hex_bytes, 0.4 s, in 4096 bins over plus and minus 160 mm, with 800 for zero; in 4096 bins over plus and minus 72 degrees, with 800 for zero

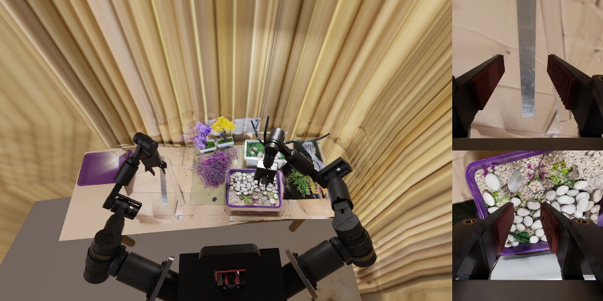R 172 1219 531, 0 100 0, -97 0 23, 33. L -417 1286 639, 0 100 0, 98 0 18, 54. Camera 1385, -2 85 52, 100 2 0

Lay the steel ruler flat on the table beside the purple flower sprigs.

6192EA73980280584499880080080080080080057B
